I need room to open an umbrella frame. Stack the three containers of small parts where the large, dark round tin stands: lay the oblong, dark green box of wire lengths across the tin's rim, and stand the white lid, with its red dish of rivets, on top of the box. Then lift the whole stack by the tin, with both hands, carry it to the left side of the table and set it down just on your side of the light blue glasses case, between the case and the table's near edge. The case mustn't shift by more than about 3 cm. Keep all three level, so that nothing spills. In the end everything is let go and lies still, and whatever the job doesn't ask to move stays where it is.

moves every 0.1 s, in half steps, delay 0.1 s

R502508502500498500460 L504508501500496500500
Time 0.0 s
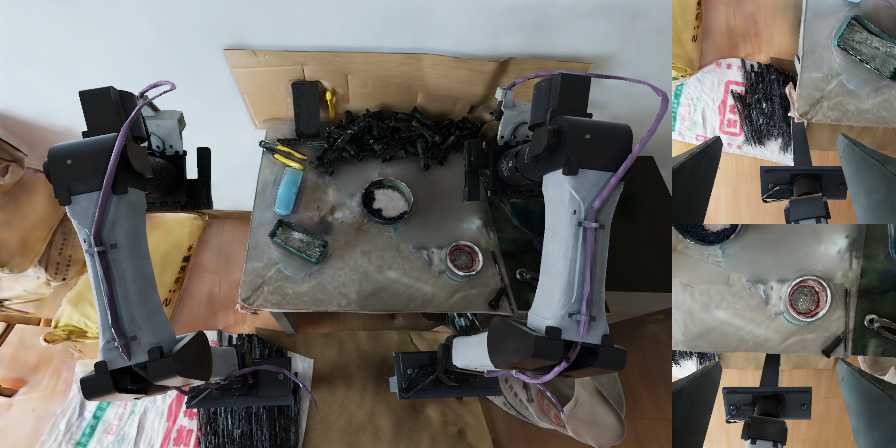C563 R571637337497589545600501504087 L433636333497588548600501504087

R506516501498498498460 L511514504500492498500
R517546503495492497460 L528542508503478495500
R526568507495490497467 L546560513507464494500
R538598504491482496475 L568588511506446491500
R541614502491476494492 L577606515508428488500
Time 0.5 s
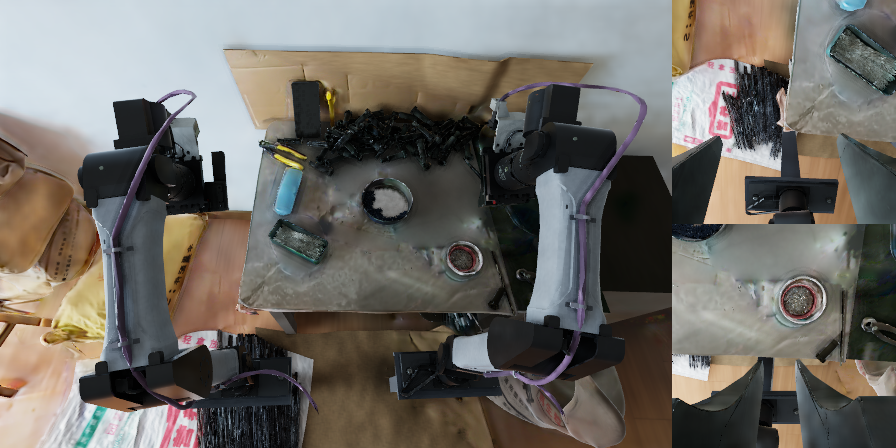C563 R575650339498591540600499507015 L440646337494587550599499514087

R545624501491472494500 L581620516507416486500
R545628501491470494500 L577624517510408488500
R546630503490468492500 L572622520514404491500
R544638505486468493500 L571622526517402492500
R544640505484470493500 L567626529517402494500
